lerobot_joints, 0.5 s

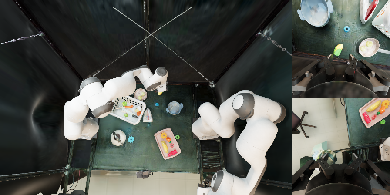R joints 43 -18 40 -146 15 131 33, -421 -372 221, 0 0 -100, 98 -20 0, 85. L joints 7 30 20 -106 -7 137 69, 323 -118 136, 11 -2 -99, -13 99 -3, 60. Camera -232 -28 1377, 35 1 -94, 0 -100 -1
{"right_j1.pos": 42.7, "right_j2.pos": -18.0, "right_j3.pos": 39.9, "right_j4.pos": -146.0, "right_j5.pos": 15.3, "right_j6.pos": 130.9, "right_j7.pos": 33.0, "right_grip.pos": 100, "left_j1.pos": 7.0, "left_j2.pos": 29.6, "left_j3.pos": 19.6, "left_j4.pos": -105.5, "left_j5.pos": -6.6, "left_j6.pos": 137.4, "left_j7.pos": 68.9, "left_grip.pos": 70}

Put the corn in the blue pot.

{"right_j1.pos": 42.7, "right_j2.pos": -18.0, "right_j3.pos": 39.9, "right_j4.pos": -146.0, "right_j5.pos": 15.3, "right_j6.pos": 130.9, "right_j7.pos": 33.0, "right_grip.pos": 100, "left_j1.pos": 11.2, "left_j2.pos": 39.5, "left_j3.pos": 15.9, "left_j4.pos": -100.1, "left_j5.pos": -6.6, "left_j6.pos": 141.8, "left_j7.pos": 82.5, "left_grip.pos": 73}
